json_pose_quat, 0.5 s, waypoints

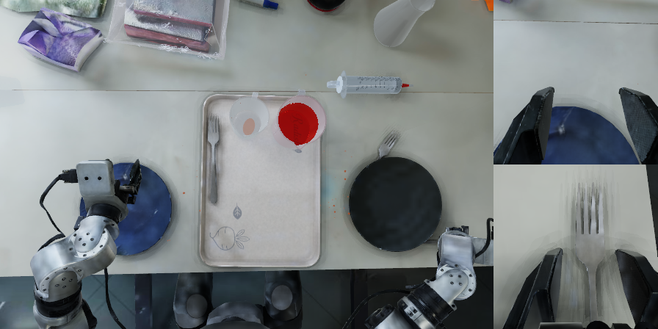R 133 -510 12, -10 -57 -81, -99 15 2, 39. L 346 188 108, 76 -6 -65, -7 -100 1, 49. Camera 301 -15 722, 5 -5 -100, -6 -100 5
{"right": {"position": [0.133, -0.510, 0.012], "rotation": [0.238, 0.622, -0.721, 0.193], "gripper": 0.039}, "left": {"position": [0.346, 0.188, 0.108], "rotation": [0.019, 0.908, -0.028, 0.417], "gripper": 0.049}}

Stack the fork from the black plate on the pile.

{"right": {"position": [0.135, -0.494, 0.013], "rotation": [0.236, 0.622, -0.722, 0.192], "gripper": 0.036}, "left": {"rotation": [0.018, 0.908, -0.028, 0.417], "gripper": 0.050}}
